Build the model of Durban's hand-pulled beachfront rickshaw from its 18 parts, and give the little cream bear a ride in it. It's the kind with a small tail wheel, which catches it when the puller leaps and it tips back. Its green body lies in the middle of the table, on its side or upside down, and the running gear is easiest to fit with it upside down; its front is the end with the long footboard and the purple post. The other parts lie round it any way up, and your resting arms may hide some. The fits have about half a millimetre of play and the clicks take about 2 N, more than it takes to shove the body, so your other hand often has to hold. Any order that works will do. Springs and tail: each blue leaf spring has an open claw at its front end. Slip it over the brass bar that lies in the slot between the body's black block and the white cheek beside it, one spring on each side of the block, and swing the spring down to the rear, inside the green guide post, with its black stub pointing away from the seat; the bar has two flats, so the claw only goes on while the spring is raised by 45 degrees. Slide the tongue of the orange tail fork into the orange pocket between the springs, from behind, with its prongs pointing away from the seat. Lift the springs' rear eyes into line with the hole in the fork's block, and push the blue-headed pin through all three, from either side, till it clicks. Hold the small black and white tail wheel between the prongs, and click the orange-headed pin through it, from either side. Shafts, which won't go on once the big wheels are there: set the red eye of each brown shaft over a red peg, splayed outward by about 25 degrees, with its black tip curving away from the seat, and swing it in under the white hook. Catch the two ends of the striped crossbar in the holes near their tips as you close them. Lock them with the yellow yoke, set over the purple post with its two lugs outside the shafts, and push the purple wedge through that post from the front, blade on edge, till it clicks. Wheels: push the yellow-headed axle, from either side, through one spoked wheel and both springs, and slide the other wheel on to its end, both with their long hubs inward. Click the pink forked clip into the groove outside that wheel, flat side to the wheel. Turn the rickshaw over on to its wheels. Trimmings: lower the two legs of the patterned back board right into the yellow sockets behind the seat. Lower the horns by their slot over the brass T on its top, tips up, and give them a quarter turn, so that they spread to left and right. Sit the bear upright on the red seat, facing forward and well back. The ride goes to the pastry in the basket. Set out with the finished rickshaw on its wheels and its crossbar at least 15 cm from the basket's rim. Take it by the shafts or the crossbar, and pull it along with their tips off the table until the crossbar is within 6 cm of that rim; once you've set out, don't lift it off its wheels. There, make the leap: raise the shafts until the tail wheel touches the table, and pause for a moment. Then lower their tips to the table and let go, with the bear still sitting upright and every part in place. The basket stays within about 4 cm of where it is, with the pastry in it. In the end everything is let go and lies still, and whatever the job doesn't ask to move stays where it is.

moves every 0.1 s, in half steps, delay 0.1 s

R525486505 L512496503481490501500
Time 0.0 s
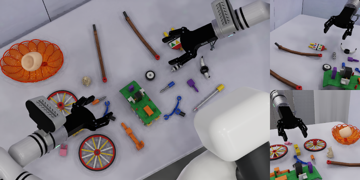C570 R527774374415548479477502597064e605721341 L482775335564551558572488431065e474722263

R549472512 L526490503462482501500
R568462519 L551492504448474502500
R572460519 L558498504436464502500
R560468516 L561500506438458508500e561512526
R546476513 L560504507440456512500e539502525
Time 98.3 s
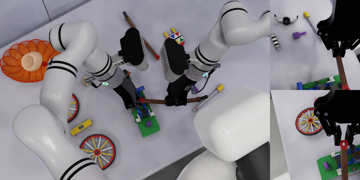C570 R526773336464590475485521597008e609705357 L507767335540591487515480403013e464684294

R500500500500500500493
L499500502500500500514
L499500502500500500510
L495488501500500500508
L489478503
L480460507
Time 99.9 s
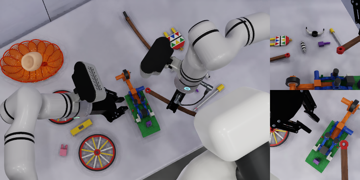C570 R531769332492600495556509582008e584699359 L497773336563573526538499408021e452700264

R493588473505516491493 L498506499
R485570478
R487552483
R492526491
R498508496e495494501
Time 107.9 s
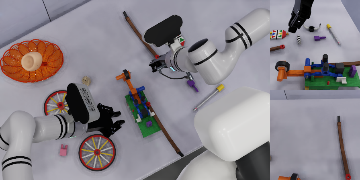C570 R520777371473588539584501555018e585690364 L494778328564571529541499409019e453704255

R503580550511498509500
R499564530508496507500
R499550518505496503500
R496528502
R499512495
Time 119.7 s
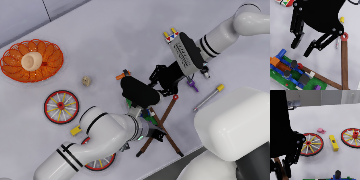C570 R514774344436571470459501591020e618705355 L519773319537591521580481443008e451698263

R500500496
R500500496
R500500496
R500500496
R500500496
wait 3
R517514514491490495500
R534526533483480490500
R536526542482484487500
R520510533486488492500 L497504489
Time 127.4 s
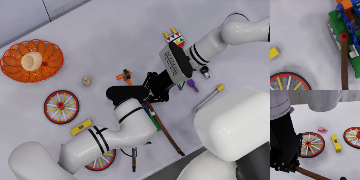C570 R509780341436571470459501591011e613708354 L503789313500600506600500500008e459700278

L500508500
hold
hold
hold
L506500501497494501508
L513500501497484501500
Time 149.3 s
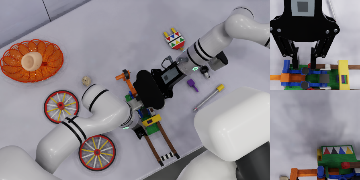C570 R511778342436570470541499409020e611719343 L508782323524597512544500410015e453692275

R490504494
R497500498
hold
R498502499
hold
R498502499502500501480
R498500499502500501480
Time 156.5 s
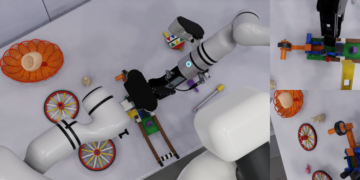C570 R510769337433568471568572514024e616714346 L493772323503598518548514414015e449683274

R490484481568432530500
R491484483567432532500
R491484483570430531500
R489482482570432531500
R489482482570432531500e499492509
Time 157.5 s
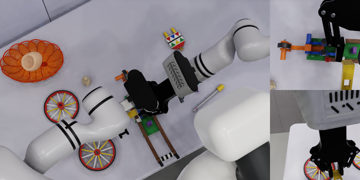C570 R506762329431567472458494591025e617709352 L493772323504598518548514414015e449683274

R498496499515486506500
R499496497e500504496
R500498496
R500498496
R500498496
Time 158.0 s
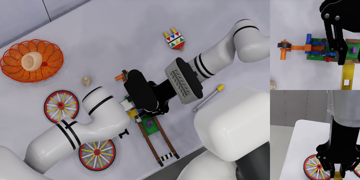C570 R506762329431567473451484585025e616708353 L493772323504598518548514414015e449683274

hold
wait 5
R492506498
R482510494498500499500
R479516492
R479516492
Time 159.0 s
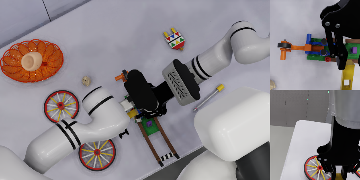C570 R505763328431567472450485585025e615709353 L493772323504598518548514414015e449683274

R482518492
R481516493
R489510496
R494502499
R498502499
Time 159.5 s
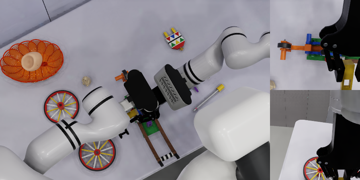C570 R500766326431567472450485586025e611711351 L493772323504598518548514414015e449683274

hold
hold
R499502502
R497502501500500500475
R498500499500500500475
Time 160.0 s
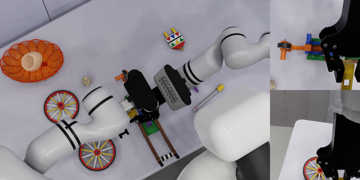C570 R500767326431567472450485586020e611712351 L493772323504598518548514414015e449683274

R498500499499500502485
R500500500499500502485
R500500500500500500485
hold
hold
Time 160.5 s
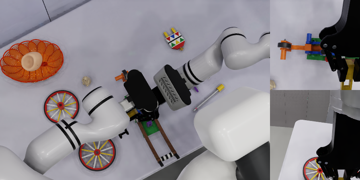C570 R500767326431567472451485586015e611712351 L493772323503598518548514414015e449683274

hold
hold
L500500500500500500514
L500498500500500500510
L501486498500500500507
L499474495
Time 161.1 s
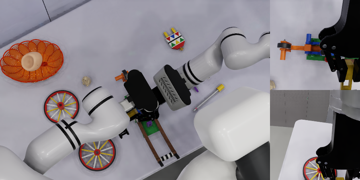C570 R500767326431567472450485586015e611712351 L493771323504598518548514414024e449682274

L493456492
L493446489
R514512499492502509490 L502478517499504495500
R530524501482504519490 L510516543494508487500
R549546507470508520490 L519534559492506482506
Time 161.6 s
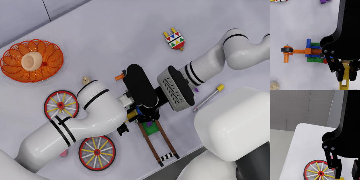C570 R500766325429564470449483585015e613712350 L494763323506598518546513412024e448677274

R535532511475510515490 L519520534494502487506
R538532506467512520490 L521520535495502485500
R542534499466506527490 L519522539495506485491
R549540499460508525490 L516522540495504488491
R529518494469506521490 L515512518497502494493
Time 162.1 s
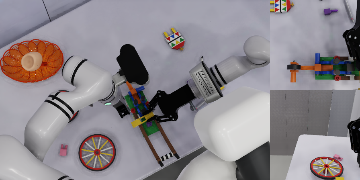C570 R512777328418543462454491588015e622720335 L497770334519597512543503410027e452683280

R517512494478504515490 L506504506
R505502496488500509490
R498498499494500503490
R496496500
hold
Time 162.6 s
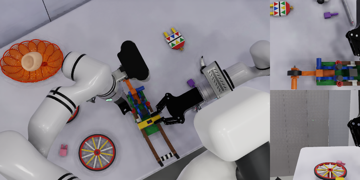C570 R516781327413526458457500590015e615724331 L499771337522597511542500409020e454685282

hold
L518518508
L537538517
L533544510
L519540504
L504524500
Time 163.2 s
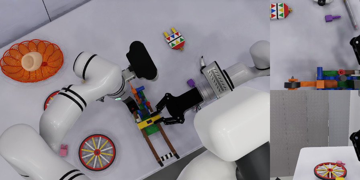C570 R516781327413526458457500590015e615724331 L504778339522597511543500410020e457688285

L501510498
hold
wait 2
L498504499
L498504499500500500480
L499502497500500500480
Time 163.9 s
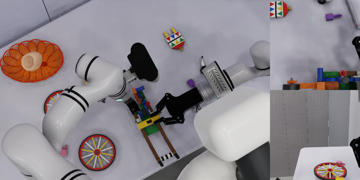C570 R516781327413526458457500590015e615724331 L504780339522597511542500409020e458690285

L500500500500500500489
L500500500500500500491
L500500500500500500491
L500500500500500500491
hold
R500500500503500499490
R502502501
R504506500
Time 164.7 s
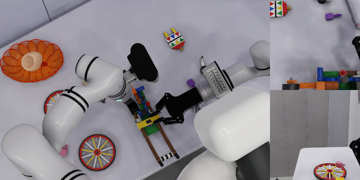C570 R516780327413526459457499590015e615724331 L504780339522597511543500410010e458690285

R503508502
R500506500
R498508499
R498512499
R498512499
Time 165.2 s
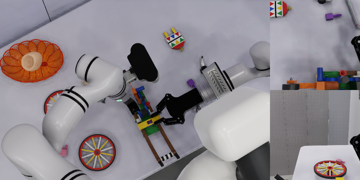C570 R516782327413527459457499590015e615724331 L504780339522597511543500410010e458690285

R497512501
R497512501
R497506501
R497504501e502496508
R497504501e500496507
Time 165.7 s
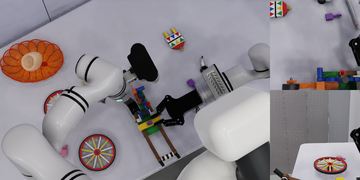C570 R516785327413527459457500590015e611725332 L504780339522597511543500410010e458690285

R499506502
R499508502
R499504502
hold
hold
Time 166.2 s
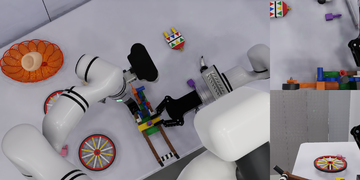C570 R516787327413527459457499590015e610724333 L504780339522597511543500410010e458690285

hold
R497500501501500498514 L500500500500500500514
R500500500501500498505 L500500500500500500510
R509498505 L498490499500500500507
R520498509 L498480496
R531490514 L493464496
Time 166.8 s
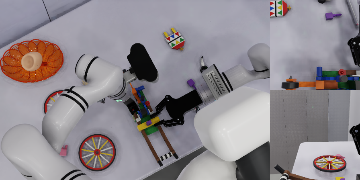C570 R517787328413528459457499590021e612724333 L504779339522597511542500409019e458689285

R541486517 L490454497
R535494520520498498500 L488446497
R524502523541496494500 L487440495
R527510529562490489500 L489446496
R536516537576484484500 L490456497
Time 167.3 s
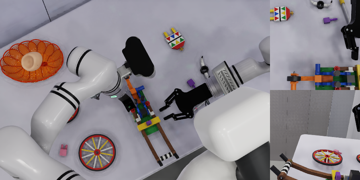C570 R524785332415537463454482587020e622721333 L501767338522597511542500409019e455683284

R539516541580478482500 L495476497
R538514543578474481500 L498490499
R535512543576468477506
R533508542577464475506
R529504545575456474500
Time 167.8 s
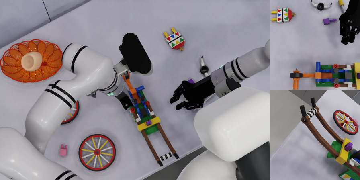C570 R532789341432570481431446549023e635710340 L500763337522597511543500410019e453680283

R529504545570452471500
R528502544565448468500
R527504537560448465500
R524502535553446461500
R522500534549446459500
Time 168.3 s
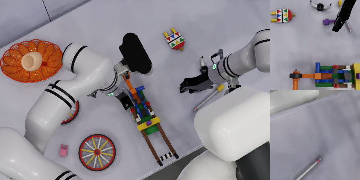C570 R542791353460591504409461484025e627703352 L500763337522597511543500410019e453680283

R517498531540450463500
R512500523531456467500
R508500518521468473500
R505498512514476480500
R499498502506488490500
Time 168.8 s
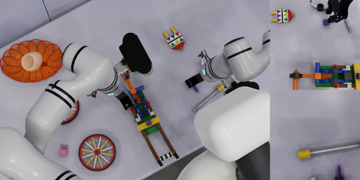C570 R547792360483596521415497447025e610700360 L500763337522597511543500409019e453680283

R499500495
R498500492
R499500495
R499500495
R499500495
R499500495
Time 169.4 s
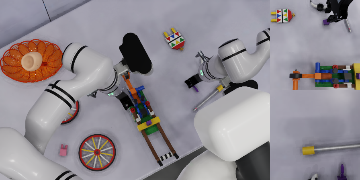C570 R547792361487597523418503442025e606700361 L500763337522597511543500409019e453680283

hold
hold
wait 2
R495522504
R492542509501498503500
R495542509
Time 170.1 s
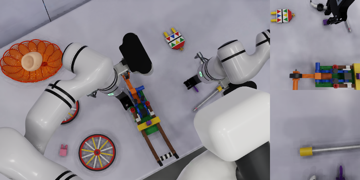C570 R546794361486596522419502442025e606701361 L500763337522597511543500409019e453680283

R497532505
R498516503
R499506502
hold
hold
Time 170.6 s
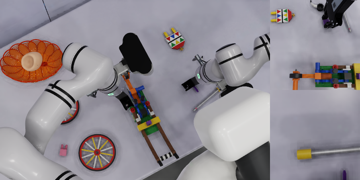C570 R545800361485596522419501442025e606703359 L500763337522597511543500409019e453680283

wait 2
R501502503501500498474
R501502503501500498474
R500500500500500500485
R502500501500500500485
R502500501500500500485
hold
R500492500 L498512499505500487500
R500484500 L496522500512500475500
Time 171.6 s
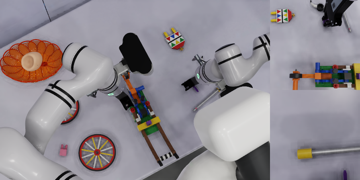C570 R545800362486596523419502442016e605703359 L500763337522597511543500409019e453680283

R500470500 L485538494516496461507
R501458503 L482544494519494451507
R493442500 L482544492515492453500
R486432501 L493538492514492460496
R469426486500480493490 L501526494511494469495
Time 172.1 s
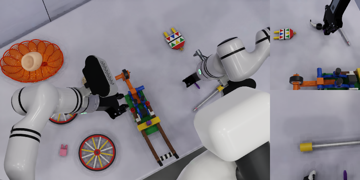C570 R545792361486596522419502442016e606700361 L497771337551582524540502409025e449695264

R458426476500462488490 L501522491504496477500
R460444461498436483490 L504508498503498488500
R476464454497416477490 L504504500499498495500
R483476453496410479490
R480478451494412483490
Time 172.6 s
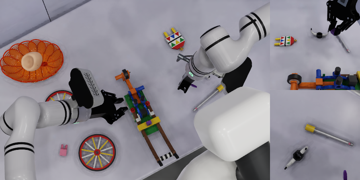C570 R537777352490599514461509408016e591688366 L496775336563571530543500410021e452702261

R481482450493412484490
R479484449492410486490
R480488447488410489490e459490490
R479490444487412490490e461498487
R482494443487412495490
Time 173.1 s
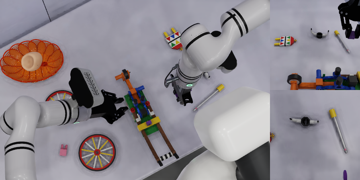C570 R533773341496600503537504407016e581681366 L497775336564571530543500410021e452702261

R482494443486410496490
R481498445485412498490
R479500444482412499490
R480502442480412502490
R482504443479412504490
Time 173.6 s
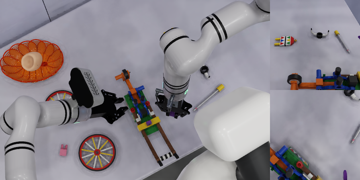C570 R529772328503599489594493467016e572681362 L497775336564571530543500410021e452702261

R482512443477412508490
R479516444478414510490e466532467
R470538460485450505490
R462558473495484501490
R471558486
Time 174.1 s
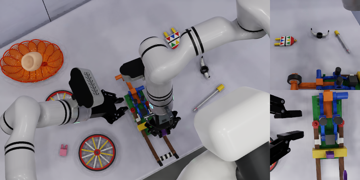C570 R523778316509597476592501539016e563687354 L497775336564571530543500410021e452702261

R484546488
R494524494
R498508496
hold
hold
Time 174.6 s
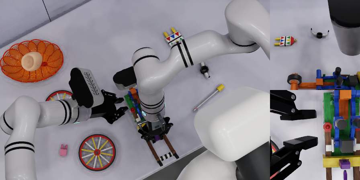C570 R520786314509597476592501540016e560691349 L497775336564571530543500410021e453702261

hold
L523506511
L547512523
L551520520
L535526516
L515520506
L505508503
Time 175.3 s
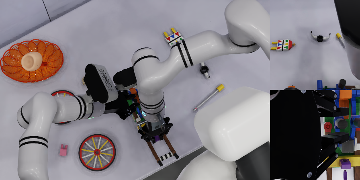C570 R520786314509597476592501539016e560691349 L505778340564571530543500410021e455705264

hold
hold
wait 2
L501502498500500500479
L501502498500500500479
L500502500500500500489
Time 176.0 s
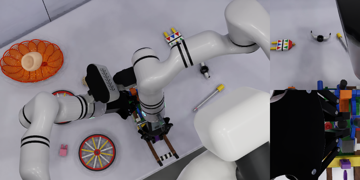C570 R520786314509597476592501539016e560691349 L505779340564571530543500410011e456706265

L500502500500500500491
L500502500500500500491
L500500500500500500491
R499502502502498497490
R499504502
R499502502
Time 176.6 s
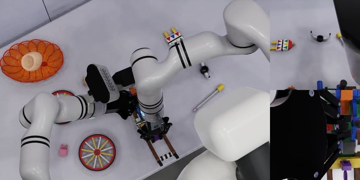C570 R519786315510597477592500540016e559691348 L505779340564571530543500410010e456706265

R498502508
R498500511
R499500509
R498500508e491486499
R498500508e489484498
